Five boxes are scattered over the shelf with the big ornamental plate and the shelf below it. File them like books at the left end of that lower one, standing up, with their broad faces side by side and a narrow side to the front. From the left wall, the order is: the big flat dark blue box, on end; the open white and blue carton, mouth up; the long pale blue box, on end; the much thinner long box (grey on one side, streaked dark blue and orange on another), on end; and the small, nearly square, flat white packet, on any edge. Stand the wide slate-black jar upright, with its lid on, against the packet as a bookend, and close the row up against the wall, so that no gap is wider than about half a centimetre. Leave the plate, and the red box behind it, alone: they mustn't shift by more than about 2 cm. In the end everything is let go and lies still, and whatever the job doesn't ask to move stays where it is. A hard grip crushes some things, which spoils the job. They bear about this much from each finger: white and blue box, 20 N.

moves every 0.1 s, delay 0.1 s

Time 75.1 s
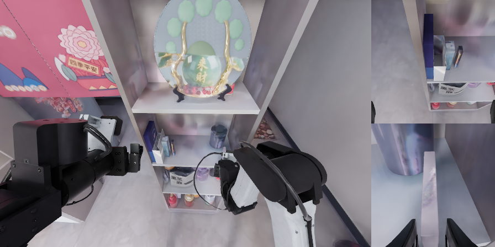C542 R546648340518542589598500480023 L454576307505558582600500494097

R499502500500500500492
R499500500500500500492
R499498501501500500492
R499498501501500500493
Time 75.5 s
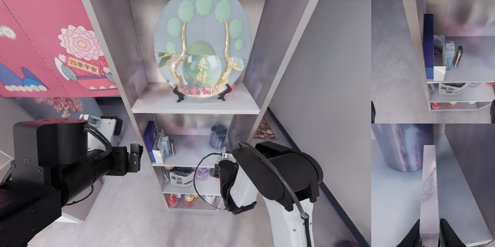C542 R546649340518543588598500480012 L454576307505558582600500494097

R500498501501500500495
R500498501501500500495
R500499501501500500495
hold
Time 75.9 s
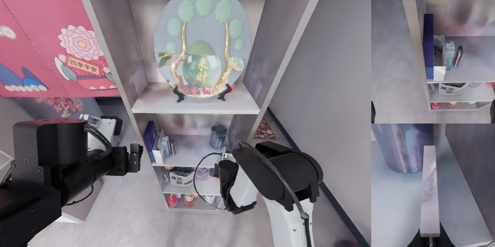C542 R546648340518542589598500480004 L454576307505558582600500494097

hold
hold
R500495499500500500506
R500490499
R499482495
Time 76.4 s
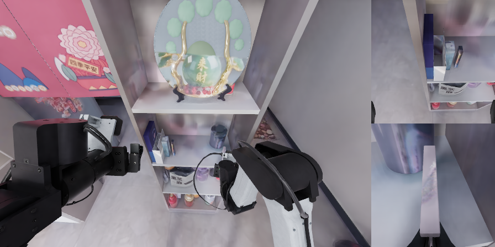C542 R546649340518543589598500480004 L454576307505558582600500494097

R498474491
R499476491
R500486492
R501495492
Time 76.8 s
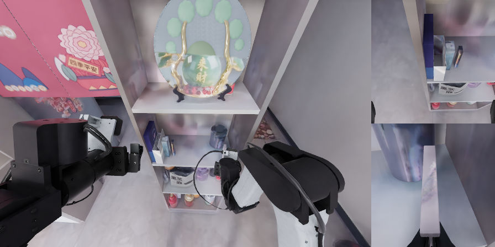C542 R545643340518541589598501480004 L454576307505558582600500494097

R501498492
R501497492
R501497493
R501496495
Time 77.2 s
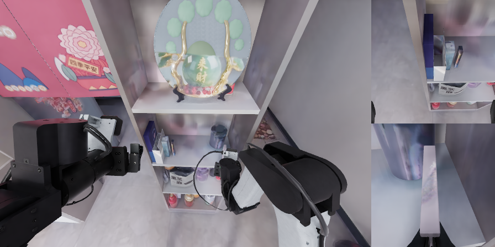C542 R546643339518542589598500480004 L454576307505558582600500494097

R501496498
R500498498
hold
hold
